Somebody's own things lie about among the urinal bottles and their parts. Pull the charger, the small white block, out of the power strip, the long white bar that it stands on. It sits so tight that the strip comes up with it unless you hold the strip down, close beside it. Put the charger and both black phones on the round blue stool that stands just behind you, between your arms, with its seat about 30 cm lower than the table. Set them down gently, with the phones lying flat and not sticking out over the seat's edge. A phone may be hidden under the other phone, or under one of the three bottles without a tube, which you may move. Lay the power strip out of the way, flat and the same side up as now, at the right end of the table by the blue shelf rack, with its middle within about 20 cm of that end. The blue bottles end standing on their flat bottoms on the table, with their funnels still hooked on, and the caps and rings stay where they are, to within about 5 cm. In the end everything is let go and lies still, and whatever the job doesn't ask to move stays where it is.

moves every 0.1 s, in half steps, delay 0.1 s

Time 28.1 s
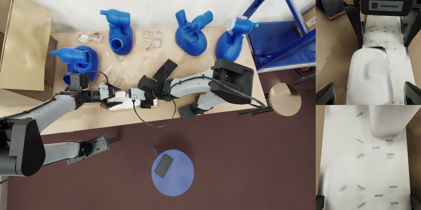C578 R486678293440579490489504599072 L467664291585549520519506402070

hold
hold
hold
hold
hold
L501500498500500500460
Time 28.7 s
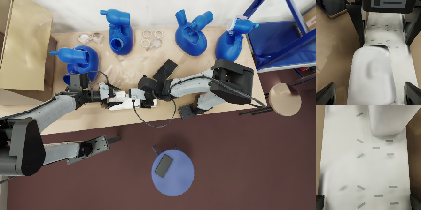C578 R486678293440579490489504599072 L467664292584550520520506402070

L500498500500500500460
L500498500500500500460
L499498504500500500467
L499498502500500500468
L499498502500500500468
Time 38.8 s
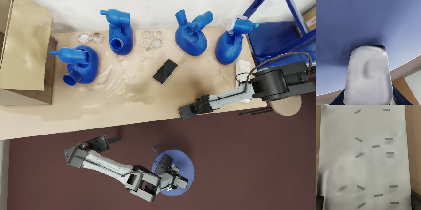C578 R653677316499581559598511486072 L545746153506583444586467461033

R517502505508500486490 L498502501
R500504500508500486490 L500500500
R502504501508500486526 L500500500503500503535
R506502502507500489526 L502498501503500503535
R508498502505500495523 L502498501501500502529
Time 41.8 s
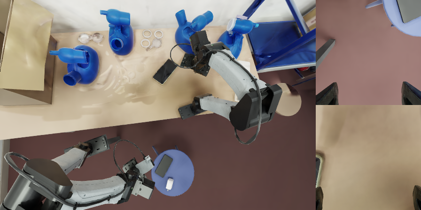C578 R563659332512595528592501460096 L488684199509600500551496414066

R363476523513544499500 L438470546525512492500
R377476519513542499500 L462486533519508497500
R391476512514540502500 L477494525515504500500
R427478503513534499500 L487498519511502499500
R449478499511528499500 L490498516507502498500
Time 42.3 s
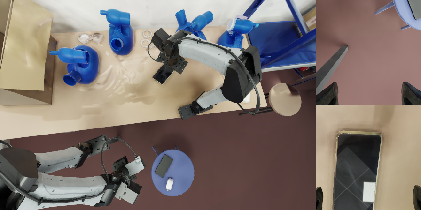C578 R535659334516595526584500446097 L480679203513599509545502411066

R477480500509520498500 L493498512505502497500
R493480502509514498500 L493498512
R503482503509508498500 L495498509
R501482504509504498500 L498498506
R500482506509502498500
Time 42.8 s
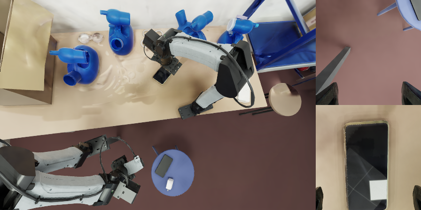C578 R530659333519595525578501438097 L479679205514598511544504410066

R500482506509500498500
R498482506507500498500
R498484506
R499488504
R500494500
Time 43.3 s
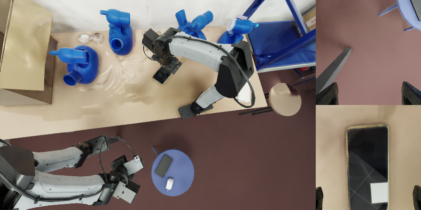C578 R530657334520594527578501437097 L479679205514598512544504410066

hold
hold
hold
hold
hold
hold
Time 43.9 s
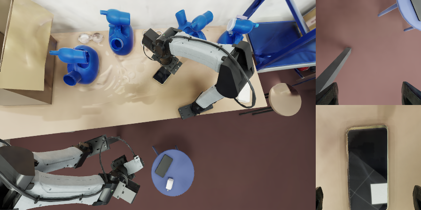C578 R530657334521594528578502437097 L479679205514598512544504410066

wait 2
R499520502
R501540502
R503576503
R508606502
R505614505
R497608510
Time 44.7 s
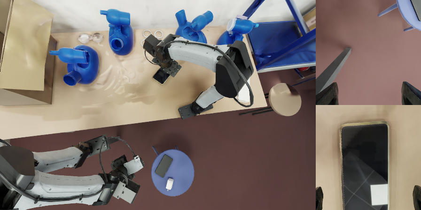C578 R532665333521594528578501437097 L479679205514598512544504410066

R493582512
R493562512
R495542509
R501530504
R506526502
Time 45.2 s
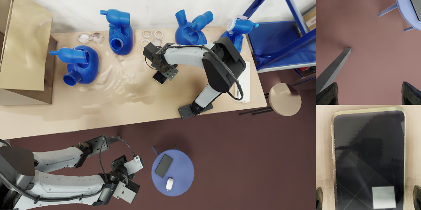C578 R530676334519594530578504437097 L479679205514598512544504410066

R509524496
R512524495495498497500
R514524495495498495500
R512520495495498497500
R507512498
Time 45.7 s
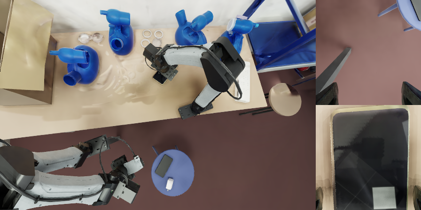C578 R530678334519594530578504438097 L479679205514598512544504410066

R502504501
hold
hold
hold
hold
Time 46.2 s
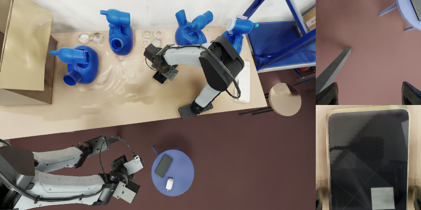C578 R531679334520594529579503438097 L479679205514598511544504410066

R501502498500500500460
R501502498500500500460
R501500498500500500460
R500500500500500500460
R501502498500500500460
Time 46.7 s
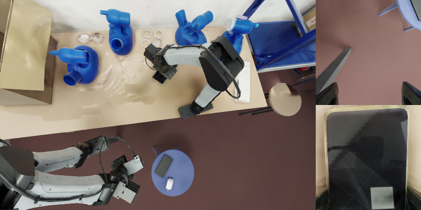C578 R531679334520594529579502438078 L479679205514598511544504410066

R500500500500500500460
R501486498
R500472500
R501450498
R500426500
R497416503
R494416509505500503490
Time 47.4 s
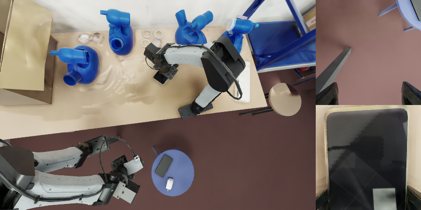C578 R532677333521594526579500438078 L479679205514598511544504410066

R497440505
R501460502
R501470502
R498470506
R495470509506502502490
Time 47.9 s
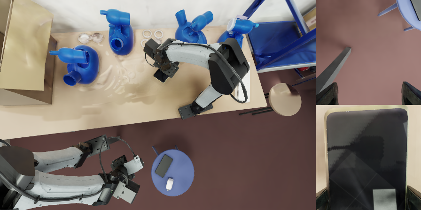C578 R532670333521594526579499438078 L479679205514598511544504410066

R495470511507500504490
R493472511507500504490
R496480507506500502490
R498490506
R501498502
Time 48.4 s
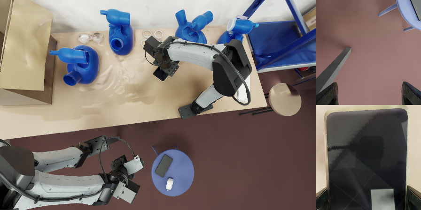C578 R531667334519594528579502438078 L479679205514598511544504410066

hold
hold
hold
hold
hold
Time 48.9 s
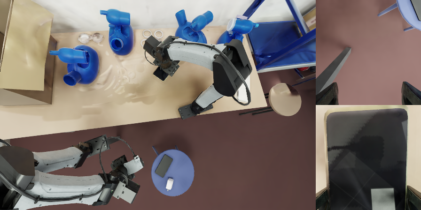C578 R531666334520594528579502438078 L479679205514598511544504410066

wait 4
R496502484500492500490
R492500469502484499490
R487498434503464497490
R485492409505448497490
R488486391506434500490
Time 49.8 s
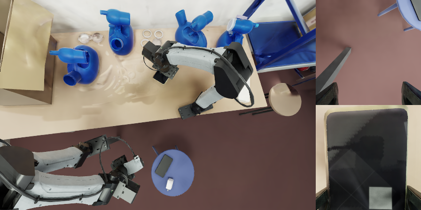C578 R530667330520593530582501443078 L479679205514598511544504410066

R493486386509428498490
R496488385507424496490
R498492385506422493490
R505494388503422490490
R512496387501424488490
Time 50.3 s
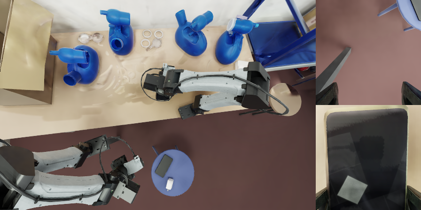C578 R527664307502592540599503489078 L479679205514598511544504410066

R517498391502424484490
R521498392503424482490
R526504395503426482490
R527508398500426484490
R528516396500426485490
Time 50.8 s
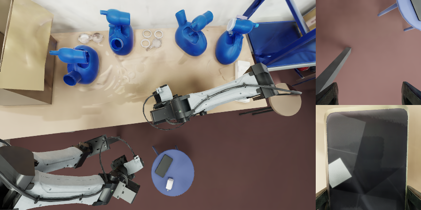C578 R526662282484592536588497547078 L479679205514598511544504410066

R527522393498424485490
R529532384494424484490
R529540375490424483490
R532550364486424484490
R537554355483424485490
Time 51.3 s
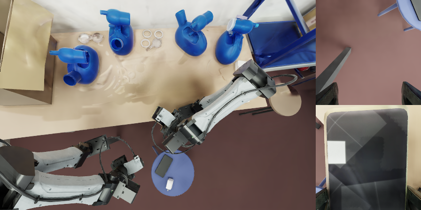C578 R529665261474593525552492585078 L479679205514598511544504410066

R541564354483422487490
R543568354483422487490
R544574361482420489490
R546578365484420490490
R547582370484418491490
